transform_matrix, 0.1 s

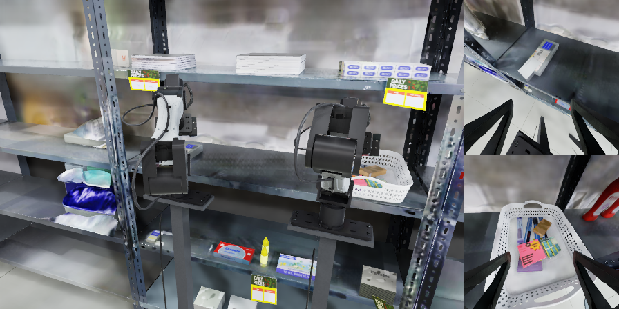R 265 -281 156, 85 -27 -46, -21 -96 17, 96. L 130 302 176, 66 37 -65, 48 -88 0, 86. Camera -729 -228 473, 88 33 -35, 36 -93 1
right matrix: 0.484 -0.215 0.848 0.265 0.042 -0.963 -0.268 -0.281 0.874 0.165 -0.457 0.156; gripper: 0.096
left matrix: 0.572 0.483 0.663 0.130 0.312 -0.876 0.369 0.302 0.759 -0.004 -0.651 0.176; gripper: 0.086

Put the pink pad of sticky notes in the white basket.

right matrix: 0.451 -0.187 0.873 0.256 0.013 -0.976 -0.216 -0.273 0.893 0.109 -0.438 0.172; gripper: 0.097
left gripper: 0.087
